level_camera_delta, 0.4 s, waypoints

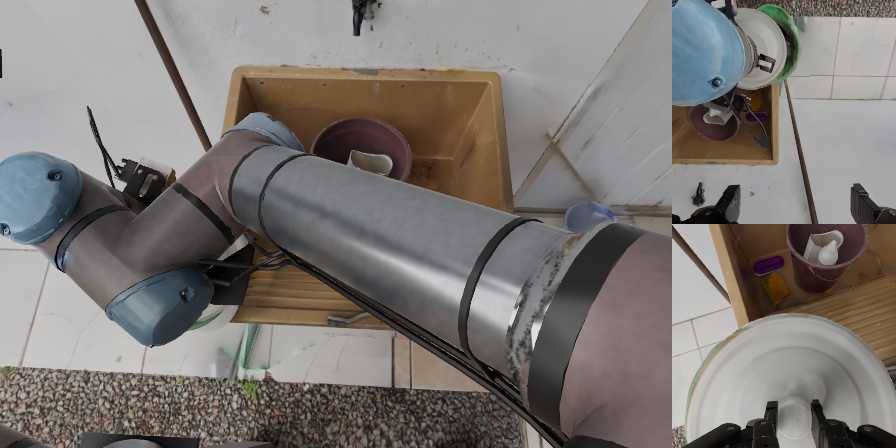R -237 643 223, 7 98 16, 93 0 -38, 29. L -335 305 279, 3 89 46, -100 1 5, 87. Camera 1201, -2 92 39, 100 2 0

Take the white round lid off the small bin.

R603420494500526500471
